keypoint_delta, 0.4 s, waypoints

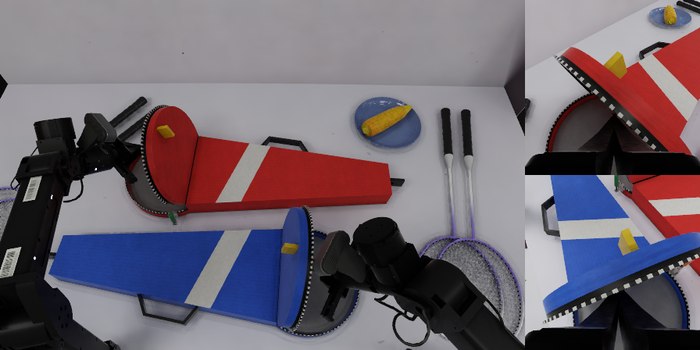R 95 672 214, -62 72 32, 48 1 88, 0. L -266 686 486, 64 50 58, 67 0 -74, 0. Camera 880, 0 85 52, 100 0 0

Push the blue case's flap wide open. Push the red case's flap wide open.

R435490510497494506497494506 L564478497503497498503498498
